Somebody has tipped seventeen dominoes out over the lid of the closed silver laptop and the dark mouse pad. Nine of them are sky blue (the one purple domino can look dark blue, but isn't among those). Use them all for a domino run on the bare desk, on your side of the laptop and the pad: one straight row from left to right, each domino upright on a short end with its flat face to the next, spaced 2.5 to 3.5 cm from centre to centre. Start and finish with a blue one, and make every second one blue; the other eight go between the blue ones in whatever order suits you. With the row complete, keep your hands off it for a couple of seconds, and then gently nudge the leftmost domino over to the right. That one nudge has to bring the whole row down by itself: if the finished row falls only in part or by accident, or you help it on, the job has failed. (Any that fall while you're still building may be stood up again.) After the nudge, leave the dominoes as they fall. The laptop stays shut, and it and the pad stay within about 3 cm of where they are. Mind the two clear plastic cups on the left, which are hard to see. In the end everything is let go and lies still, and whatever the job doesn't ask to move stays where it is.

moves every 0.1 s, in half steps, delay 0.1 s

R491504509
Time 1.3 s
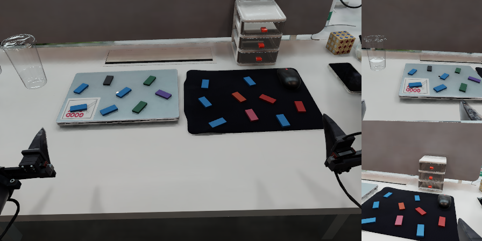C543 R572582340478492597598497522087 L432586333496498600600495504087

R484508521
R475506534498504500500
R471498542500506502500
R466496548498508504500
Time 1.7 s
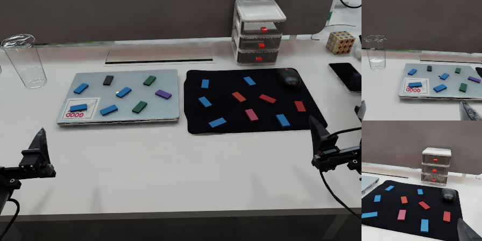C543 R566589347478501598598496522087 L432586333496498600600495504087

R466490552498510504500
R464492555496510504490
R462498557494512506490
R477494536500508506494
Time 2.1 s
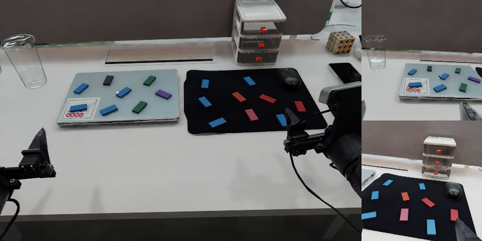C543 R559591356483508598598496517078 L432586333496498600600495504087

R477498536498508506489
R466504548492508505489
R473502534494506506494
R475506536494506506489
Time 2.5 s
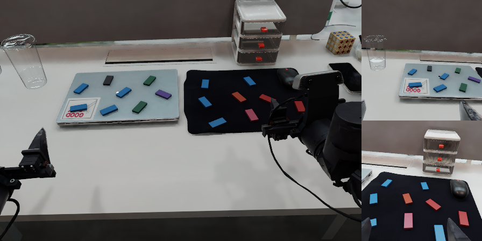C543 R554593364487513598599498513066 L432586333496498600600495504087

R466516548490508503489
R475508534494506504493
R476512532492506501488
R467516546488508501489
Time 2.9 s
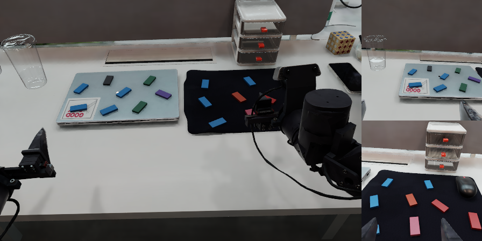C543 R548595372491519598599499510050 L432586333496498600600495504087

R473512534490506501494
R475516534490506503489
R469520546488508503490
R476514532490506501494
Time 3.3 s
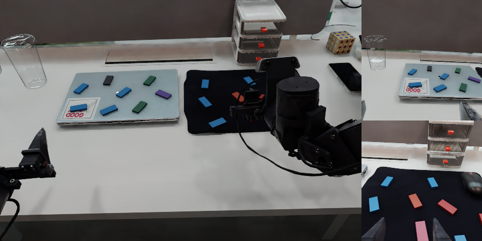C543 R542599380494526596600499507038 L432586333496498600600495504087

R476516532490506501500
R469518546488508501500
R476516532492506501500
R476518532490508501500
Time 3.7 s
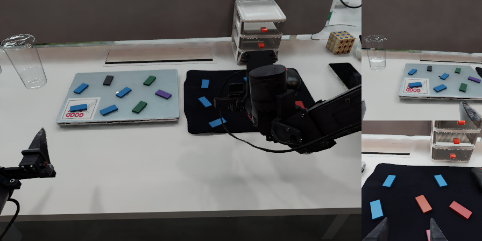C543 R537602386496531595600499504038 L432586333496498600600495504087

R469520546488510501500
R476514532490506501500
R478518530490506501500
R469522544488508501500
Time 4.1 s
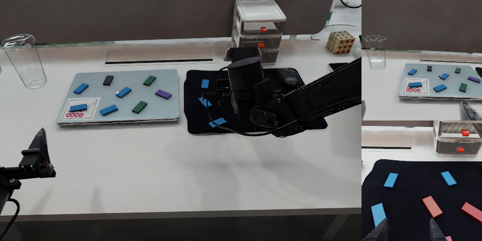C543 R531606395500538592600500500038 L432586333496498600600495504087

R476516532490506501500
R478520530488508501500
R469520544488508501500
R478516530492506501500
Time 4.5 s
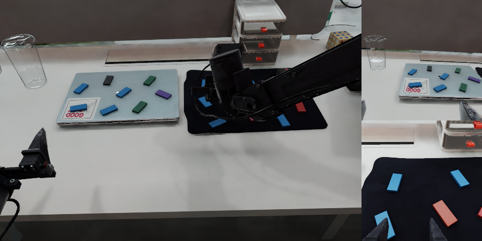C543 R526610402503545589600500497038 L432586333496498600600495504087

R480522529490506499500
R471522544488508501500
R480516531490508501500
R484520525490508499500
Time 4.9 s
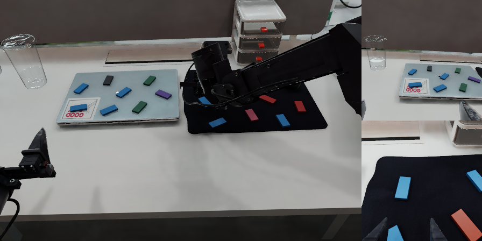C543 R521614408505550586600499494038 L432586333496498600600495504087

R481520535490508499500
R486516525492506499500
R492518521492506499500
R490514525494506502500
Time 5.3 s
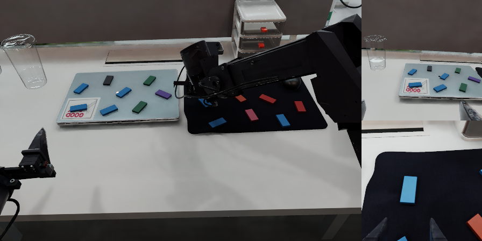C543 R518618414508555583600498491038 L432586333496498600600495504087

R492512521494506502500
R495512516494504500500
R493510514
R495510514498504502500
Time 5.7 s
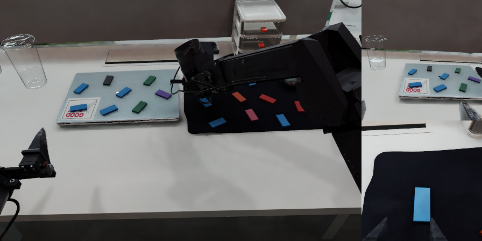C543 R516622418510558581599498489038 L432586333496498600600495504087

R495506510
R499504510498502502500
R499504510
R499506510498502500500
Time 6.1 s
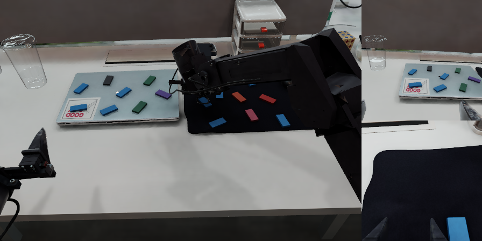C543 R516623420510559580599498489038 L432586333496498600600495504087

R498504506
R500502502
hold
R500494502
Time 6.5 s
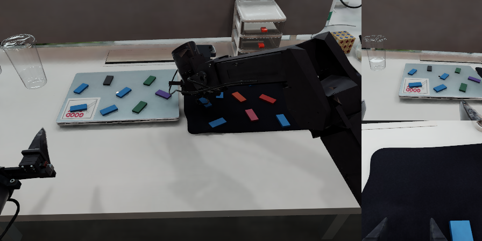C543 R515625420511559580599497488038 L432586333496498600600495504087

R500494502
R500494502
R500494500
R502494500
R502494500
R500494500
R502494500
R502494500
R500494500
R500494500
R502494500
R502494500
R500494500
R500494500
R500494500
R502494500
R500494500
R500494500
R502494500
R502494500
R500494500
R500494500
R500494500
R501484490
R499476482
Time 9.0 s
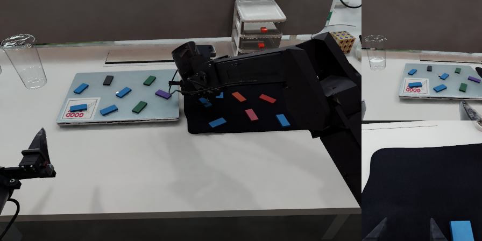C543 R516625420511560579599497488038 L432586333496498600600495504087

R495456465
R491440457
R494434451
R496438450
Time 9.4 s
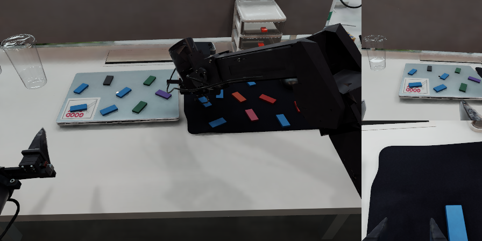C543 R514616412510560580599498489038 L432586333496498600600495504087

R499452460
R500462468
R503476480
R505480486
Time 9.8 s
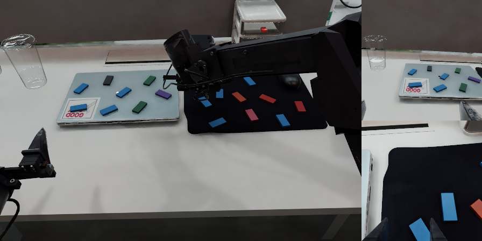C543 R513611407510560580599498489038 L432586333496498600600495504087

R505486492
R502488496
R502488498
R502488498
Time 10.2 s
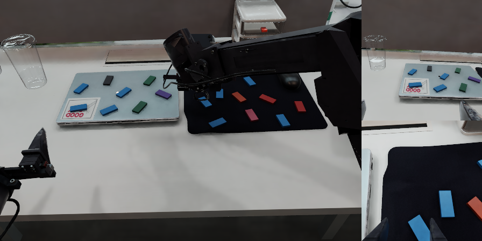C543 R513611406511560579599497489038 L432586333496498600600495504087

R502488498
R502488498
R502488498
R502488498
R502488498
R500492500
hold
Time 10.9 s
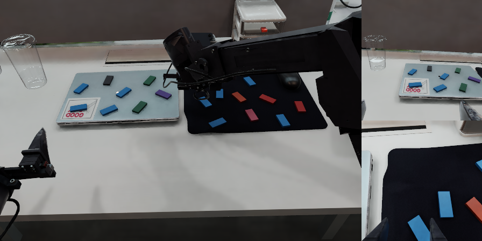C543 R513609406511559580599498488038 L432586333496498600600495504087

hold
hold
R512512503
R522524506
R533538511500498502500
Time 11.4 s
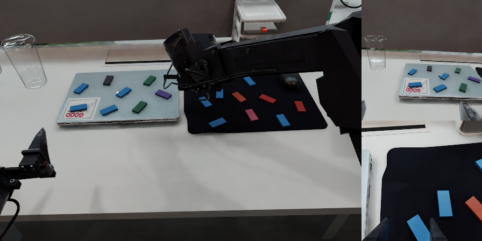C543 R515612406512559580599497487038 L432586333496498600600495504087

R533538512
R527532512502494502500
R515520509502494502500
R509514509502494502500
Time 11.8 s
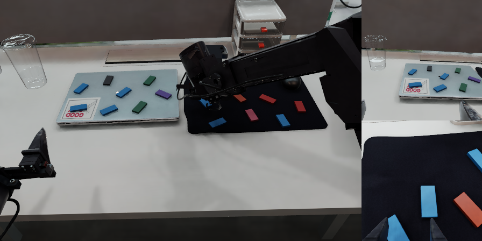C543 R522619407511560579599497488038 L432586333496498600600495504087

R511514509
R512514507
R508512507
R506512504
